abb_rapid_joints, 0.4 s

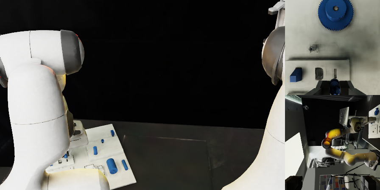R joints 7 6 -44 -95 67 32 17, 401 -310 615, -40 91 -10, 4 -10 -99, 78. L joints 15 20 2 -146 -4 166 44, 427 383 55, -1 0 -100, 36 -93 0, 12. Camera -387 31 880, 84 3 -54, 4 -100 0
T_ROB_R: MoveAbsJ [7.2,5.6,-44.0,-95.1,67.2,32.4,17.4], vmax, fine, tool0;
T_ROB_R: g_MoveTo 78.0;
T_ROB_L: MoveAbsJ [15.1,20.4,1.9,-145.5,-3.7,165.5,43.9], vmax, fine, tool0;
T_ROB_L: g_MoveTo 11.9;

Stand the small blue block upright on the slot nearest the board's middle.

T_ROB_L: MoveAbsJ [14.6,23.9,2.0,-144.2,-3.9,168.3,43.2], vmax, fine, tool0;
T_ROB_L: g_MoveTo 3.4;
